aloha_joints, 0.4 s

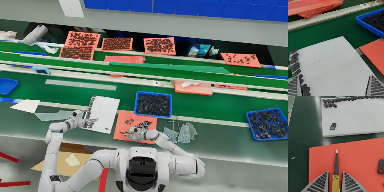R joints -70 -34 -49 -138 5 -61 25, 280 155 23, 19 70 -68, 97 -26 0, 22. L joints 128 44 -59 -124 -35 39 -50, 368 436 151, 63 -36 -69, -49 -87 0, 119. Camera -132 5 1424, 49 2 -87, 8 -100 3
[2.229, 0.768, -1.027, -2.168, -0.610, 0.685, -0.876, 0.99, -1.224, -0.589, -0.859, -2.409, 0.085, -1.063, 0.432, 0.18]

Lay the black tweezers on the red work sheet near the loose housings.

[2.229, 0.768, -1.027, -2.168, -0.610, 0.685, -0.876, 0.99, -1.219, -0.585, -0.859, -2.419, 0.085, -1.076, 0.440, 0.20]
